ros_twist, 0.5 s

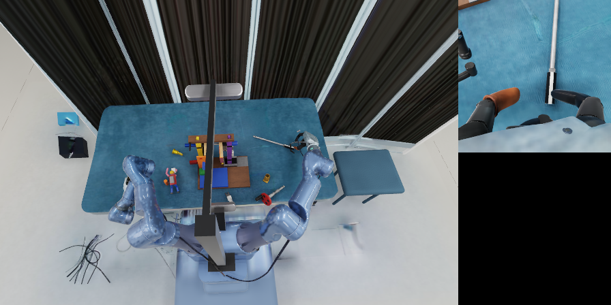R 510 -425 92, 14 61 -78, 95 -30 -7, 37, tips 2 99 115, -9 130 136, -13 79 74, -29 85 66, -47 88 59. L 361 390 207, 88 -33 35, 47 47 -75, 28, tips -2 102 113, 14 129 134, 23 76 91, 36 82 75, 55 87 71. Camera -157 -29 1265, 47 -2 -88, -5 -100 -1

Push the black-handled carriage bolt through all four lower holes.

right_twist: {linear: {x: 0.014, y: -0.039, z: -0.059}, angular: {x: -0.23, y: 0.05, z: -0.11}}
right_gripper: {position: 0.036}
right_thumb: {thumb_x: 0.000, thumb_y: 0.000, thumb_z: 0.000}
right_index: {index_x: 0.000, index_y: 0.000, index_z: 0.000}
right_middle: {middle_x: 0.000, middle_y: 0.000, middle_z: 0.000}
right_ring: {ring_x: 0.000, ring_y: 0.000, ring_z: 0.000}
right_little: {little_x: 0.000, little_y: 0.000, little_z: 0.000}
left_twist: {linear: {x: 0.000, y: 0.000, z: 0.000}, angular: {x: 0.00, y: 0.00, z: 0.00}}
left_gripper: {position: 0.035}
left_thumb: {thumb_x: 0.000, thumb_y: 0.000, thumb_z: 0.000}
left_index: {index_x: 0.000, index_y: 0.000, index_z: 0.000}
left_middle: {middle_x: 0.000, middle_y: 0.000, middle_z: 0.000}
left_ring: {ring_x: 0.000, ring_y: 0.000, ring_z: 0.000}
left_little: {little_x: 0.000, little_y: 0.000, little_z: 0.000}
